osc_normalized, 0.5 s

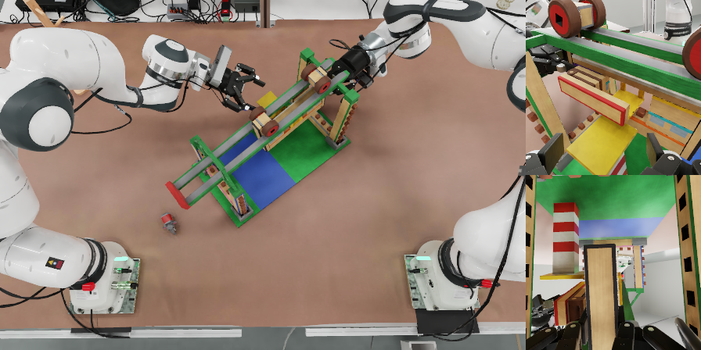R 503 -158 207, -60 76 -24, -78 -62 1, 32. L 493 29 193, -23 -88 -41, -95 30 -9, 86. Camera -87 15 1036, 35 1 -94, -1 -100 -1

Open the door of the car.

[-0.002, 0.003, -0.002, 0.001, -0.004, -0.002, 0.99, -0.024, -0.078, -0.027, -0.016, -0.008, -0.012, -0.99]
